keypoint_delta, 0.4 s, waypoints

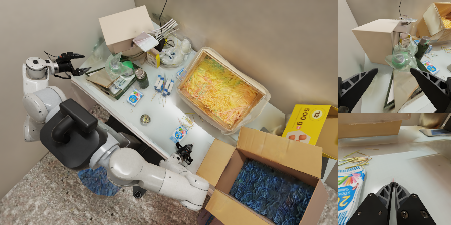R 136 1222 23, 58 66 47, 63 1 -78, 4. L -499 999 502, 70 58 41, 51 0 -86, 82. Camera 1231, 0 98 20, 100 0 0

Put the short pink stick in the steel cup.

R494490502503501493498501500
